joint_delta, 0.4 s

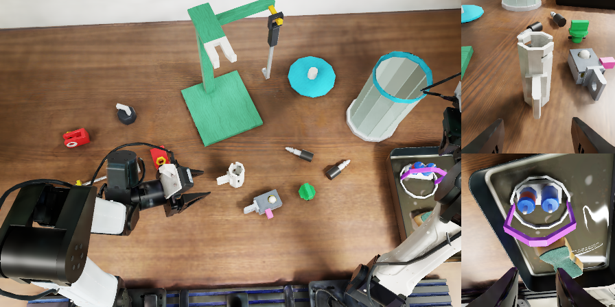R joints -35 116 104 -92 3 -20, 270 -448 152, -23 9 -97, -24 -97 -4, 28. L joints -7 99 17 39 60 41, 250 70 65, 26 -91 -34, -96 -27 0, 49. Camera -1 5 890, 36 0 -93, -4 -100 -1

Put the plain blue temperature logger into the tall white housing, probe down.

R513555577485527484500 L500500500500500500501
